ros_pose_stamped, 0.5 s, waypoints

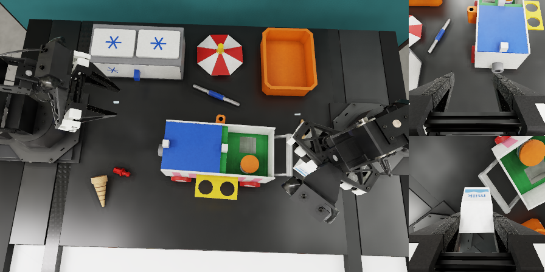R -120 -213 226, 0 0 -100, 61 79 0, 37. L -1 206 232, -1 -82 -58, -100 1 0, 49. Camera -219 13 791, 26 0 -97, 3 -100 1
right_pose: {position: {x: -0.1203, y: -0.2129, z: 0.2259}, orientation: {x: -0.323, y: -0.946, z: 0.002, w: 0.001}}
right_gripper: {position: 0.0371}
left_pose: {position: {x: -0.0007, y: 0.2059, z: 0.2318}, orientation: {x: 0.627, y: -0.629, z: 0.323, w: 0.326}}
left_gripper: {position: 0.0488}

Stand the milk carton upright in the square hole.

right_pose: {position: {x: -0.0614, y: -0.1198, z: 0.2377}, orientation: {x: -0.118, y: -0.993, z: -0.005, w: 0.006}}
right_gripper: {position: 0.0000}
left_pose: {position: {x: -0.0007, y: 0.2059, z: 0.2317}, orientation: {x: 0.627, y: -0.630, z: 0.323, w: 0.326}}
left_gripper: {position: 0.0496}
